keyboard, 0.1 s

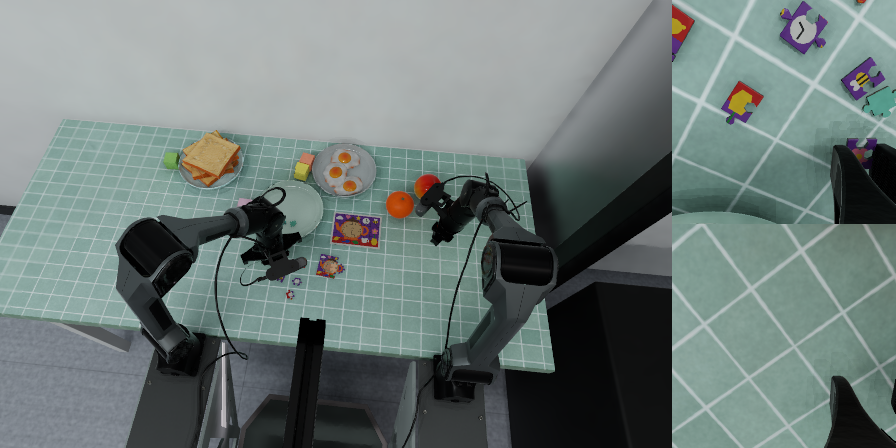R 285 941 472, -11 99 10, 66 0 75, 29. L -135 949 395, -1 100 -1, -90 -1 -43, 14. Camera 979, 2 89 46, 100 -2 0

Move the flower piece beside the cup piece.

L> x2
